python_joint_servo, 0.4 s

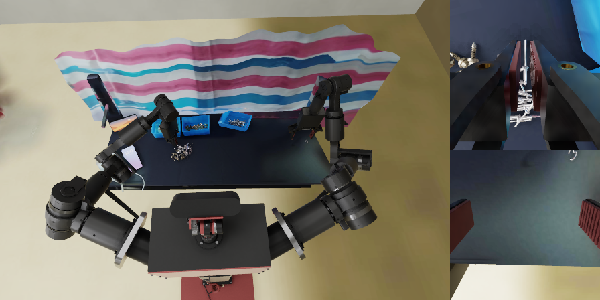R joints -69 60 125 -111 45 143 16, 439 -434 143, -1 0 -100, 1 -100 0, 86. L joints 29 88 -61 -68 -41 107 -127, 498 188 29, 0 0 -100, 93 -36 0, 8. Camera -195 -32 1288, 45 -3 -89, -4 -100 1
right.servo_j([-1.211, 1.053, 2.177, -1.929, 0.785, 2.491, 0.278])
right.gripper.move(0.086)
left.servo_j([0.507, 1.534, -1.064, -1.185, -0.717, 1.866, -2.221])
left.gripper.move(0.008)

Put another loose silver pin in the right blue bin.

left.servo_j([0.517, 1.543, -1.054, -1.168, -0.708, 1.843, -2.218])
left.gripper.move(0.010)
